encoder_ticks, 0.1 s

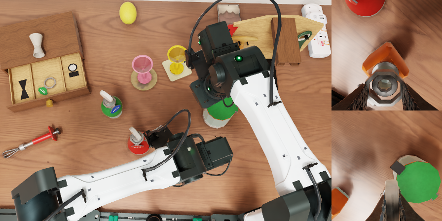R joints 21 96 89 -71 -3 -11, 327 -123 193, 18 11 -98, 52 -86 0, 11. L joints -68 104 83 -71 -11 -102, 157 -37 118, 17 12 -98, 56 -83 0, 36. Camera 47 -26 869, 32 1 -95, 3 -100 0
2284,3138,3066,1236,2018,1927,11,1269,3231,2996,1236,1921,889,36

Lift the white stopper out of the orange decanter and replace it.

2284,3138,3066,1236,2018,1927,0,1270,3232,2984,1249,1922,890,0
